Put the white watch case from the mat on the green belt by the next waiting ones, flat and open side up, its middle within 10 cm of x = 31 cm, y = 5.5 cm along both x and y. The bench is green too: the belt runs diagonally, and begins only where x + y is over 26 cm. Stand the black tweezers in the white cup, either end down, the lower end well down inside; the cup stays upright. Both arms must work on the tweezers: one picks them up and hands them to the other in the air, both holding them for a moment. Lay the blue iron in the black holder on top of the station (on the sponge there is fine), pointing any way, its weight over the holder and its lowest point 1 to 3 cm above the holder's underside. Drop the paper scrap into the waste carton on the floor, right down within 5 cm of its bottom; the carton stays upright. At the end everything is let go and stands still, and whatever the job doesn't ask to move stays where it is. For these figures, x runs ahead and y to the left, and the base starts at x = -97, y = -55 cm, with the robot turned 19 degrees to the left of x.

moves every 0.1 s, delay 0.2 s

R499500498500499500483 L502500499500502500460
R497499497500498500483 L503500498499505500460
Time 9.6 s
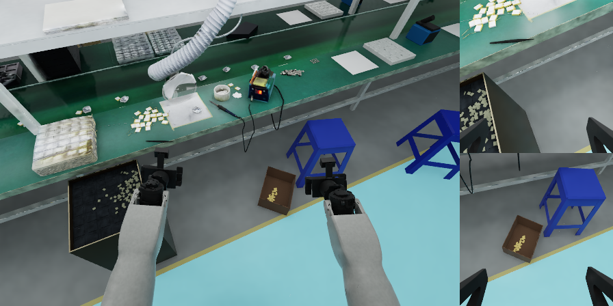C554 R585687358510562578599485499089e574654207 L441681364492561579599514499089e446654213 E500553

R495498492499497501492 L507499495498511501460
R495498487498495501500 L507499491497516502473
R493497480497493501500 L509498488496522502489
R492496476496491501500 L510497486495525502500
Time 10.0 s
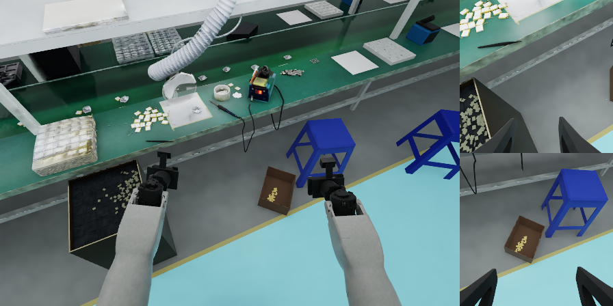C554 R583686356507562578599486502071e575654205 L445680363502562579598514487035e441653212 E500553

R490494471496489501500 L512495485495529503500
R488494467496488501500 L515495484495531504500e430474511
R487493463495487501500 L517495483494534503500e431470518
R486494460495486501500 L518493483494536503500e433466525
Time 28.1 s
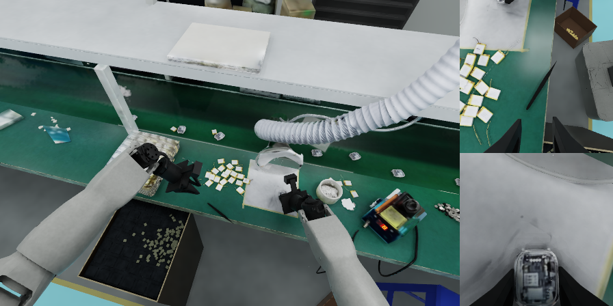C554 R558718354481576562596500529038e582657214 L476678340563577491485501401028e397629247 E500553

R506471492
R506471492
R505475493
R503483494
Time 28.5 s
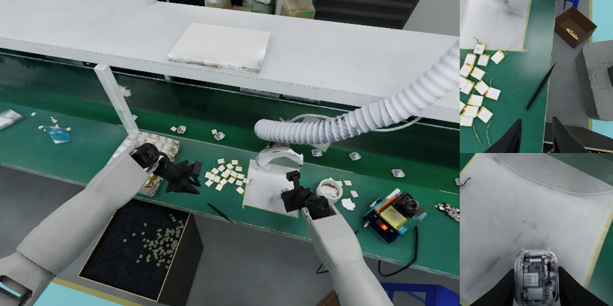C554 R558709352481576562596500529038e584656212 L476678340563577491485501401028e397629247 E500553

R502488496
R502496497
R501499498
hold
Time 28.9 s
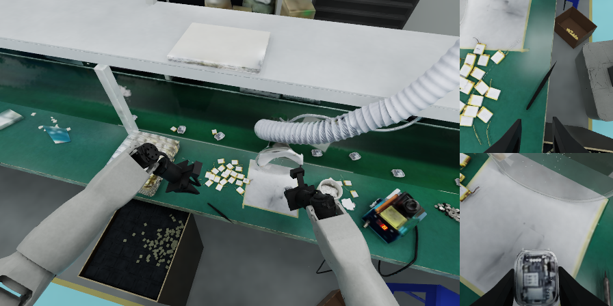C554 R559702351481576562596500529038e585656210 L476678340563577491485501401028e397629247 E500553

hold
hold
hold
hold
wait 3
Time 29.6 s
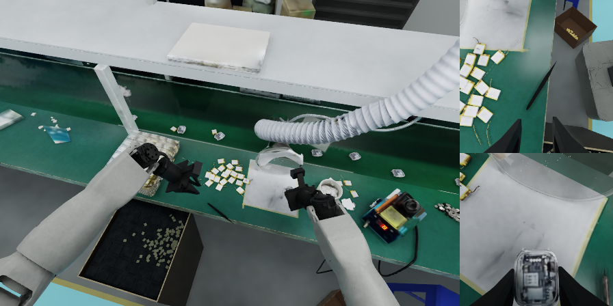C554 R560702350481576562596500529038e586656209 L476678340563577491485501401028e397629247 E500553

R506500498
R512499497500501500490
R528498494500503500490
R539497491500505500490
R554496487500506499490
R562496483499507499490
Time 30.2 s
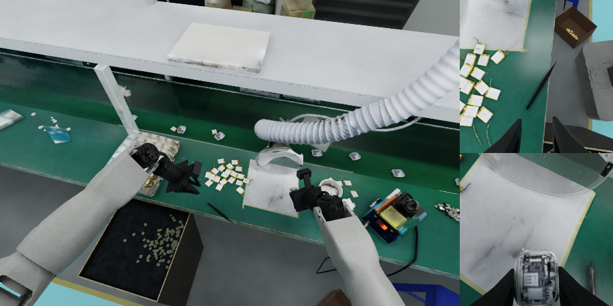C554 R566701349482576562596501527038e588656207 L476678340563577491485501401028e397629247 E500553

R568496488499507499490
R569496496500508499490e527492494
R562496516500509500490
R558497532500509499490
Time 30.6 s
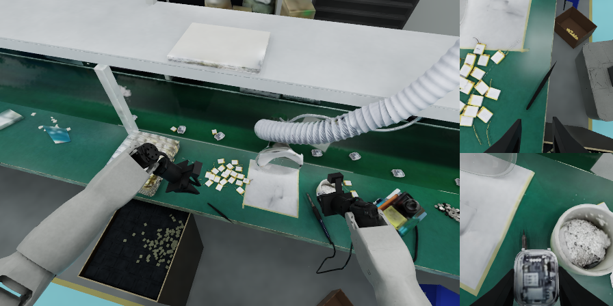C554 R592699343489577563599501517038e596654202 L476678340563577491485501401028e397629247 E500553

R544497552501509499490
R531495565502508500490
R524496574501508500490e496494574
R521498579501508500490e493489581
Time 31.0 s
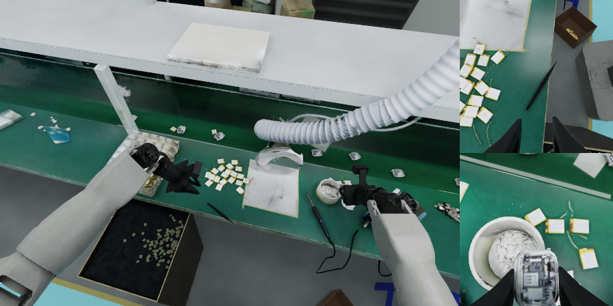C554 R613700355497577563600500505038e601652213 L476678340563577491485501401028e397629247 E500553

R520506581501508500490e490484585
R521514584501508500490e487478591
R518526576501506500490e487474587
R514537568501504500490e487471584
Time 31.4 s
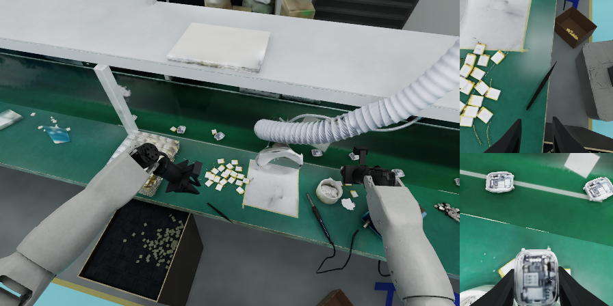C554 R621701375502577564600500497038e600650234 L476678340563577491485501401028e397629247 E500553

R511540556e488470575
R508538545e488470567
R505529533e490475552
R502519522e492481537
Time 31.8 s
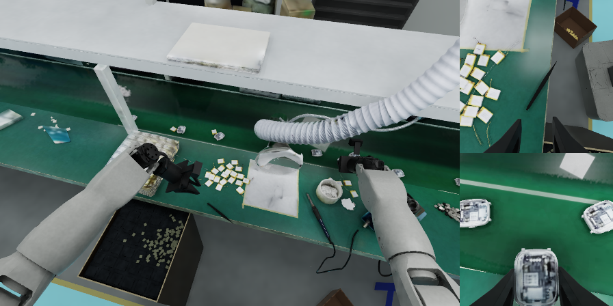C554 R625711391505577564600500493038e598644253 L476678340563577491485501401028e397629247 E500553

R498508512
R497503506
R497505501
R497504500
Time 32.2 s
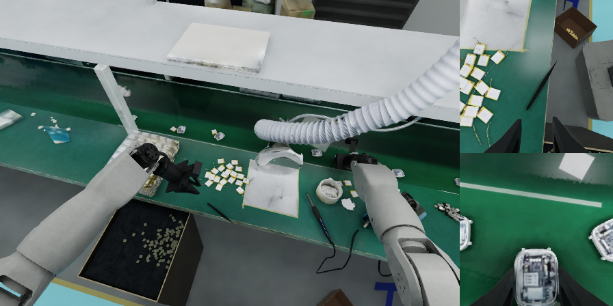C554 R627717398505576565600500492038e596637266 L476678340563577491485501401028e397629247 E500553

R496501501
R496500501
R496500502
R497500502
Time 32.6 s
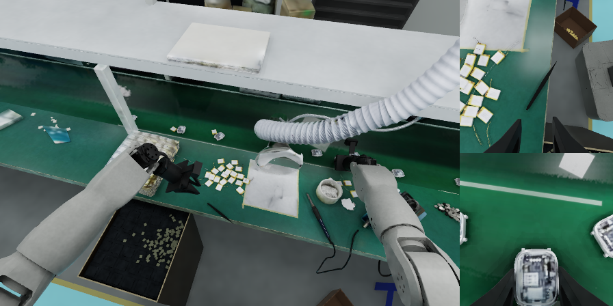C554 R627719398505577564600500492038e596637266 L476678340563577491485501401028e397629247 E500553

hold
hold
hold
hold
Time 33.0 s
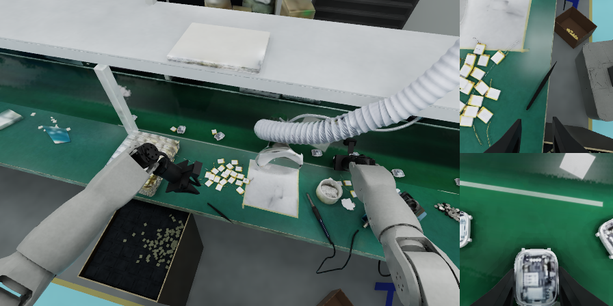C554 R626719398505576564600500492038e595637266 L476678340563577491485501401028e397629247 E500553

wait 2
R500499500500500500538
R500500500500500500538
R500500499500500500527
R500500499500500500507
hold
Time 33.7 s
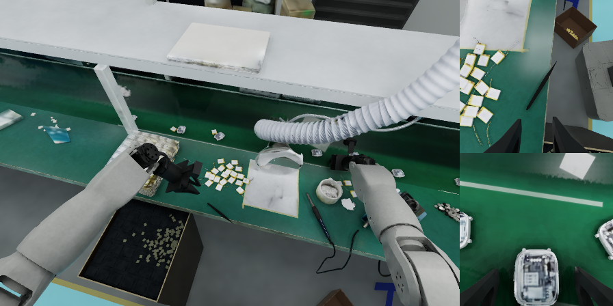C554 R626719398505576564600500492071e595637266 L476678340563577491485501401028e397629247 E500553

hold
hold
R500496498
R500491497
R499480491
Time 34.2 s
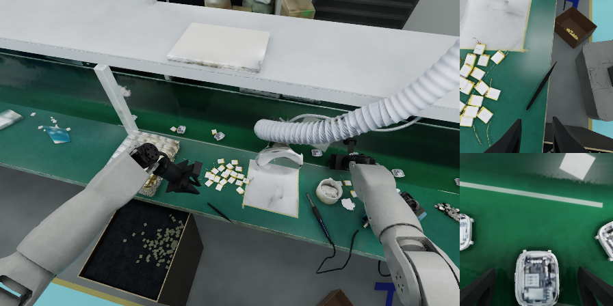C554 R626718398505576565600500493074e595638266 L476678340563577491485501401028e397629247 E500553

R500472486
R500466471499499500500
R499467458
R499473443498497499500
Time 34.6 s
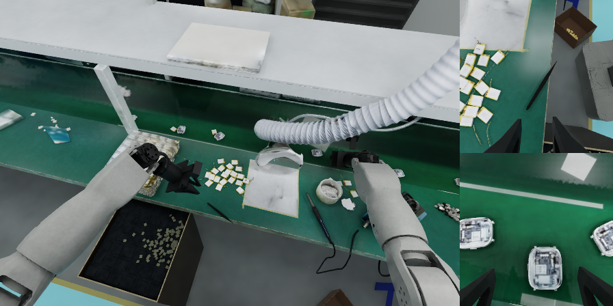C554 R623709395504576565600501493074e597642257 L476678340563577491485501401028e397629247 E500553

R497481432497496499500e521517429
R497488430492491498500e533508435
R498491430489487497500e544498442
R503493442484482494500e570476463
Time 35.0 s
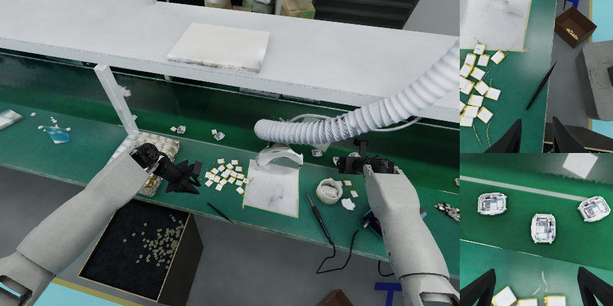C554 R622699379501578563600501497074e603647239 L476678340563577491485501401028e397629247 E500553

R507497455481480491500
R509496461478477490500e623409516
R509494455474472488500e628385532
R516499447469468486500e625370546
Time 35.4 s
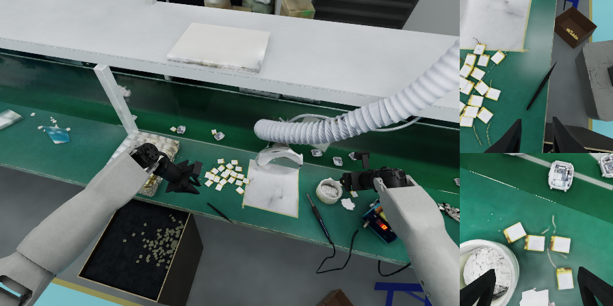C554 R619699362494586551599498514074e619643227 L476678340563577491485501401028e397629247 E500553

R525505437464466484500e617360556
R536513433462466483500e601364560
R548519429461467482500e585370562
R560524429461471481500e571381558
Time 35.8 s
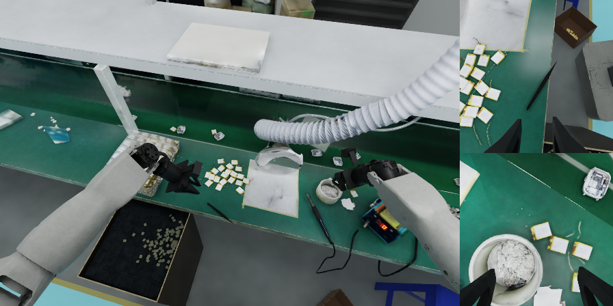C554 R609697362489590541594496533074e634631234 L476678340563577491485501401028e397629247 E500553

R568529429461473481500e560391555
R575528432464477481500e551401549
R578525437467481482500e544410543
R578519444471485484500e538421535
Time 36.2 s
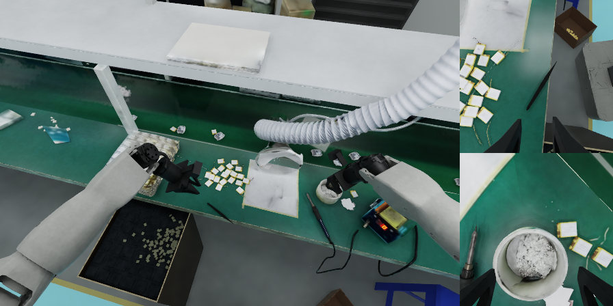C554 R603699358487595528586497551074e643619244 L476678340563577491485501401028e397629247 E500553

R576513452476489485500e533431527
R572508460480493487500e528442520
R564503469485496490500e523453514
R553499479489498492500e517464509
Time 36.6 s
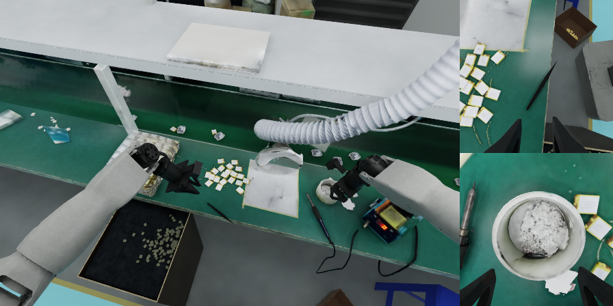C554 R608704350492599512579499562074e648608250 L476678340563577491485501401028e397629247 E500553

R538495489494500495500e512475506
R521492501499501497500
R506493506
R500497504
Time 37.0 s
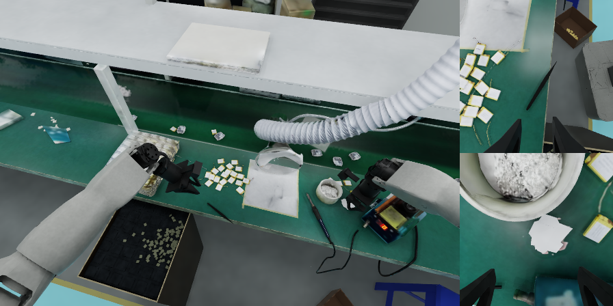C554 R622706341499600499577501564074e653599253 L476678340563577491485501401028e397629247 E500553

R498499501
R498500501
hold
hold
hold
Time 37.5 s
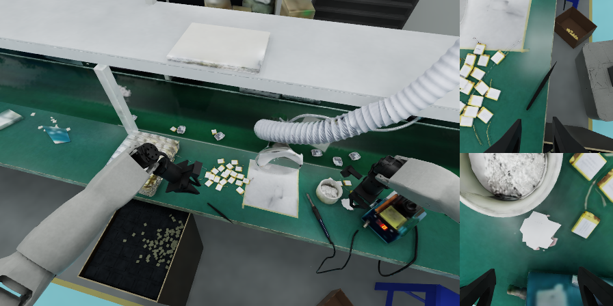C554 R623705343500600500577500563074e653598253 L476678340563577491485501401028e397629247 E500553

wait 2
R500513502500502500500
R500524503500504500500
R498529502499504500500
R495524497
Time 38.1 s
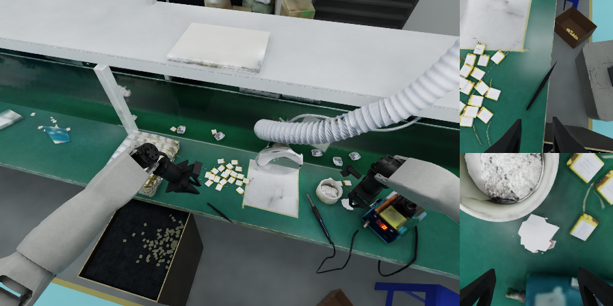C554 R623706344500600501579499562074e652599254 L476678340563577491485501401028e397629247 E500553

R496519498500501501500
R499515500
R502514499e496499508
R501512499e497497509
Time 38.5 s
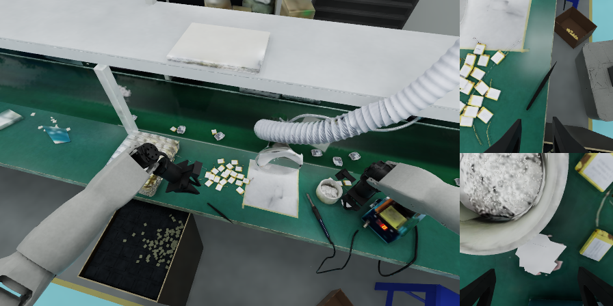C554 R622715345499600500580500560074e648603256 L476678340563577491485501401028e397629247 E500553

R499505504500501500500
R499501510
R499504504
R500506499
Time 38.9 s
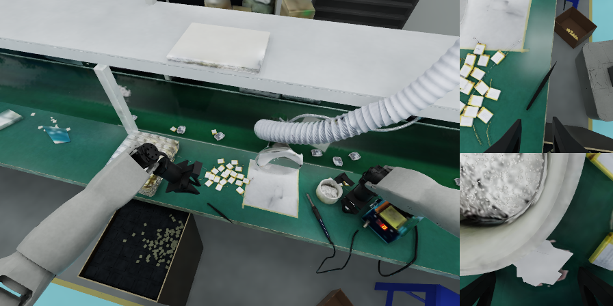C554 R622719344500600500581501559074e647604258 L476678340563577491485501401028e397629247 E500553

R500506498e499496505
R500506499e499495506
R500505499
R500504499
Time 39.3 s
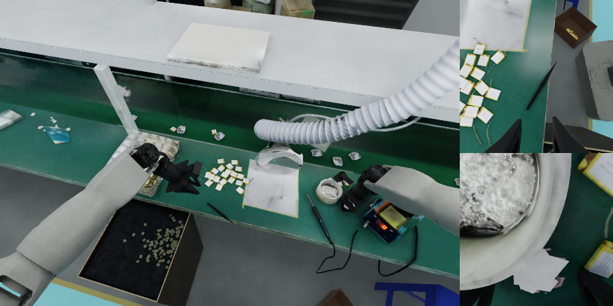C554 R622720345499600500581501558074e646603259 L476678340563577491485501401028e397629247 E500553

R500504499
R500504499
R500504499
R500504499
R500504499
R500504499
R500504499
R500504499
R500504499
R500504499
R500504499
R500504499500499500495
R500504499500499500495
R500504499501499500492
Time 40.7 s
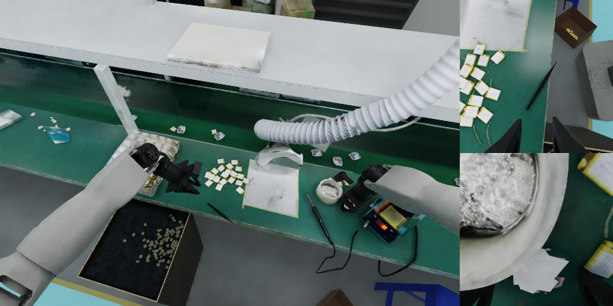C554 R622720345499600500582501558074e646603260 L476678340563577491485501401028e397629247 E500553

R499504498500500500492
R500504497500500499492
R500504497500500499492
R501504497500499499492
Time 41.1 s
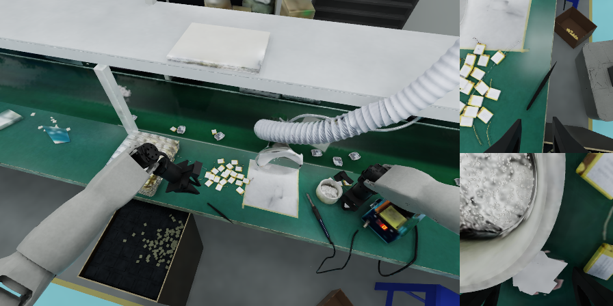C554 R622720345498600500581501558063e646603261 L476678340563577491485501401028e397629247 E500553

R502503498500499499492
R502503498500500499492
R502504498500500499492
R503504497500500499492
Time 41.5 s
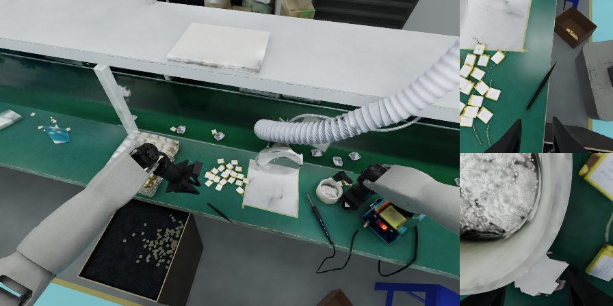C554 R621720345498600500581502558051e646603261 L476678340563577491485501401028e397629247 E500553

R503503498500499499492
R503503498500499499495
R503504498500500499495
R503499497500500499506
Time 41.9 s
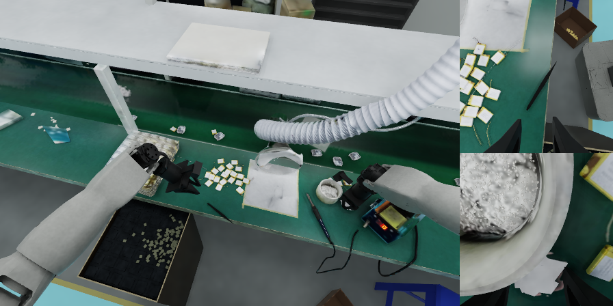C554 R621720345498600500581502558048e646603261 L476678340563577491485501401028e397629247 E500553

R503494497
R503481497
R502468498
R501459500502502501500
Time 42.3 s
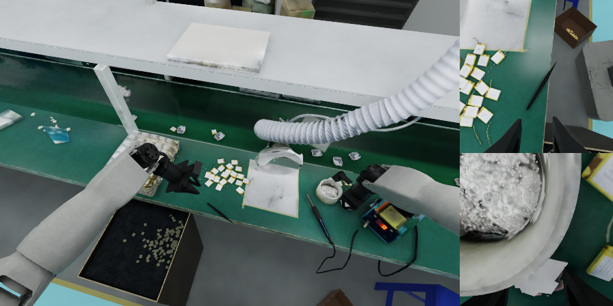C554 R621719345499600500581501559048e647602260 L476678340563577491485501401028e397629247 E500553

R497454504504503502500
R493462500504504503500e517478490
R491473496503504502500e514481493
R494480498502503502500
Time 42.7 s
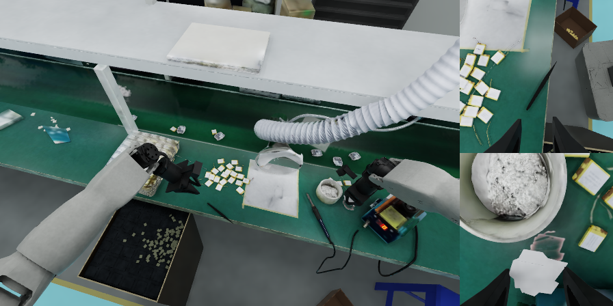C554 R618706344498600503582500558048e653596256 L476678340563577491485501401028e397629247 E500553

R496483503502501502500
R500490502
R502494501
R502495501
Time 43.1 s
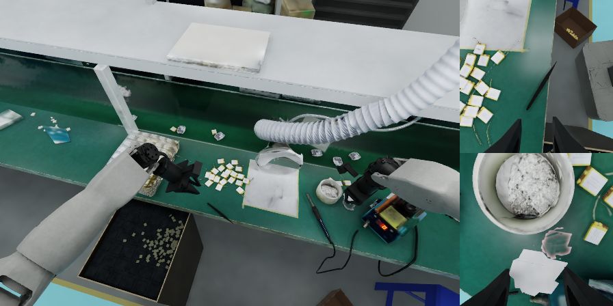C554 R615701343496600506583500556048e656592254 L476678340563577491485501401028e397629247 E500553

R502495500
R502496500
R501497501
hold
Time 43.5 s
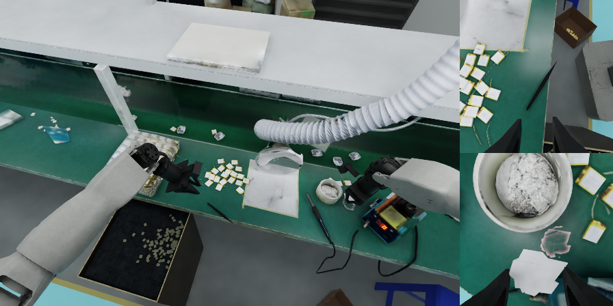C554 R616700343496600506583500555048e656592254 L476678340563577491485501401028e397629247 E500553

hold
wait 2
R497499496
R494498491
R488494480
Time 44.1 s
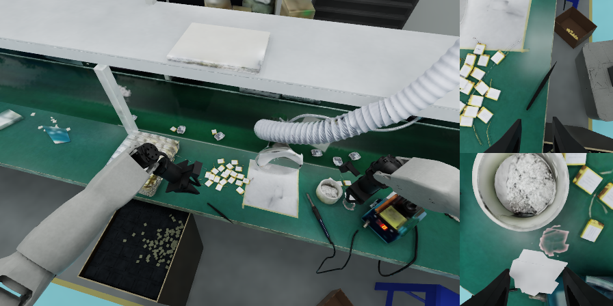C554 R616699343496600506583500555048e656592253 L476678340563577491485501401028e397629247 E500553

R483494469500500500500
R480494451500500501500e516487476
R480494441e519484471
R492495436501500501500
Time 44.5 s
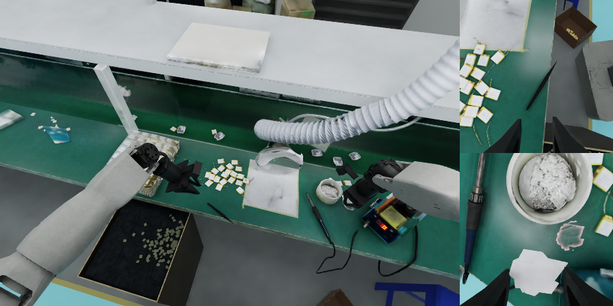C554 R609696336495600508584500555048e659590249 L476678340563577491485501401028e397629247 E500553

R503498437
R519507432
R528513432500501500500
R531513435
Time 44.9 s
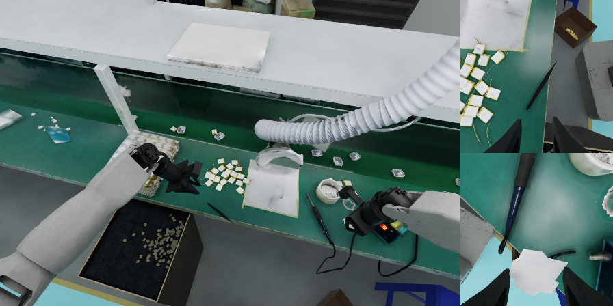C554 R605694313493599510583500555048e666583235 L476678340563577491485501401028e397629247 E500553

R532512437501500500500
R530514437
R530516437501501500500
R530522440
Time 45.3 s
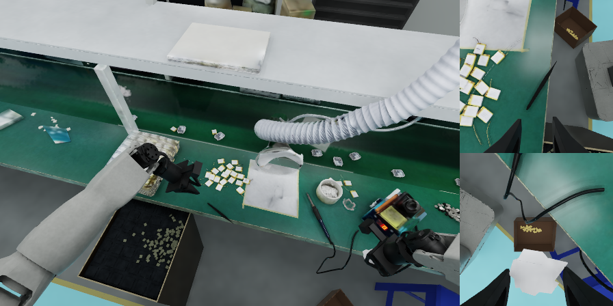C554 R615699288492599512583500555048e671574220 L476678340563577491485501401028e397629247 E500553

R530527442500500500500
R529537449
R528544453500500500500
R525552461
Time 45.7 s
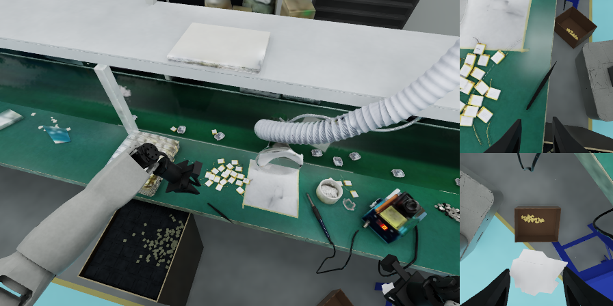C554 R625708266492599513584500555048e673568211 L476678340563577491485501401028e397629247 E500553

R519556468
R514562478e489545501
R511565484e486552498
R512576486e480563497
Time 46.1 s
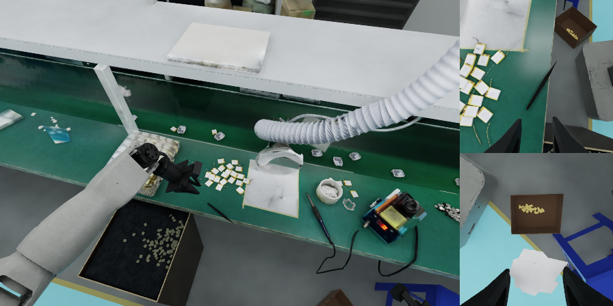C554 R636727251492599513584499554048e672574212 L476678340563577491485501401028e397629247 E500553

R521596478e472578498
R519608472e464589499
R515613472e456595499
R511605476e453591499
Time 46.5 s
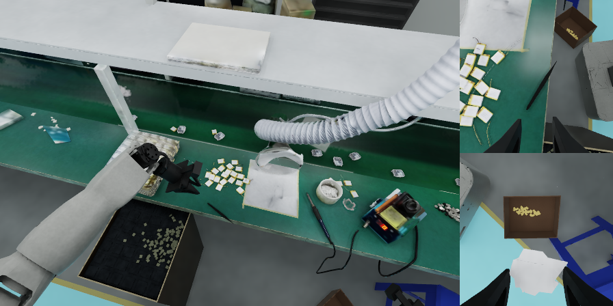C554 R640741253492599515584498555048e668586213 L476678340563577491485501401028e397629247 E500553

R510597481e450586499
R508583484e452575499
R507571485e454565499
R502553487e463549499
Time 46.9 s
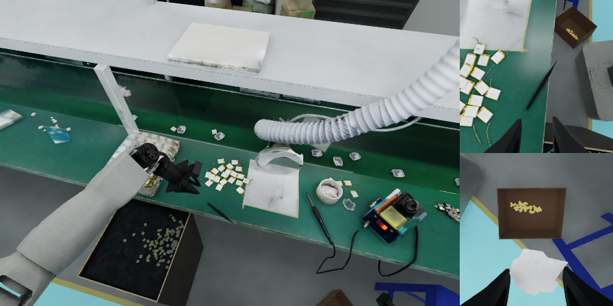C554 R644765249492599514584499555047e659606214 L476678340563577491485501401028e397629247 E500553

R499536490e473534499
R495517493
R495504498
R503501500
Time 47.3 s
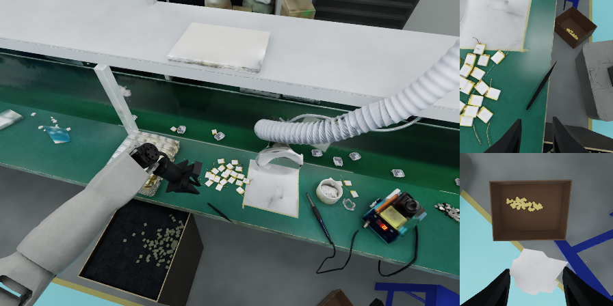C554 R645781246492599513584500554047e648621214 L476678340563577491485501401028e397629247 E500553

R504500500
R502500499
hold
hold
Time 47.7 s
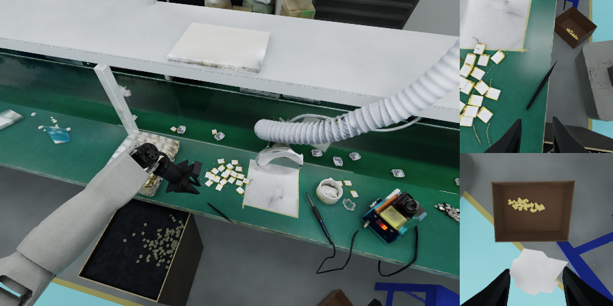C554 R645782246491599513584500554047e647622214 L476678340563577491485501401028e397629247 E500553

R500500499501500500514
R500500499500500500508
hold
hold
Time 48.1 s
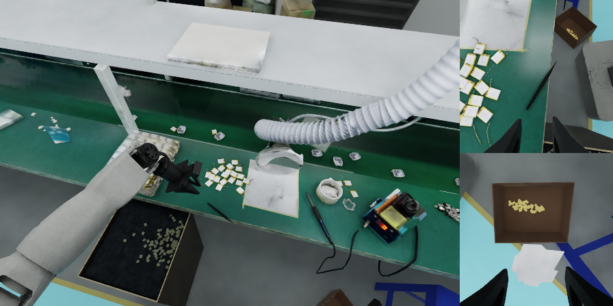C554 R645782246491599513584500555054e647622214 L476678340563577491485501401028e397629247 E500553

hold
hold
hold
R499495500501500501500 L501500500
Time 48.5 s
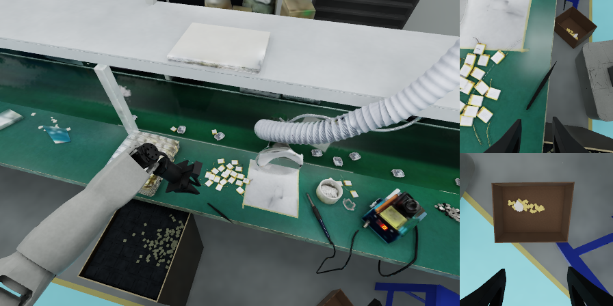C554 R645782246491599513584500555055e647622214 L476678340563577491485501401028e397629247 E500553

R498489501 L501501500
R496474501502499502500 L501502500500502500500
R495462503503498503500 L502503500
R495452503504498503500 L503504501500504500500
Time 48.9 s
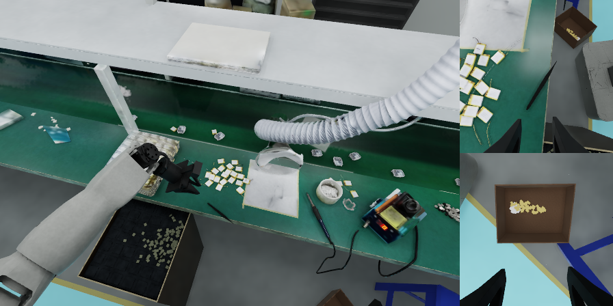C554 R643779246490598514583501555055e650619213 L476679340563577491485500401028e397629247 E500553

R500462502503499501500 L503503501500503500500
R498459502503499502500 L503503502500503500500
R497470502503499502500 L502502501
R489460502503498504500 L503505502500504500500
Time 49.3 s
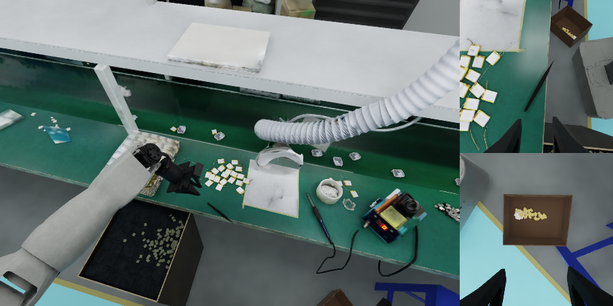C554 R642763247486597518582501557055e660605211 L477680340563577488481500402028e398630248 E500553

R498470502502498502500 L502504501500503500500
R493459502503498503500 L503505502501504500500
R500470503503499501500 L502502501501503500500
R489456505504498504500 L504505502500505500500
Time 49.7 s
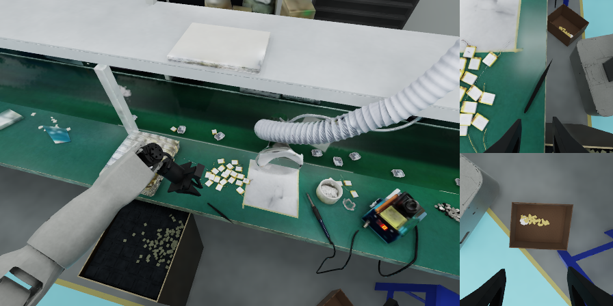C554 R638750247482596521581502559055e666593209 L477682340562577485477500403028e399630250 E500553

R489447508505498504500 L505509502500507500500
R488457507504498504500 L505506503500505500500
R491457511505498503500 L506506502500506499500
R483449516506498504500 L506509502500509499500
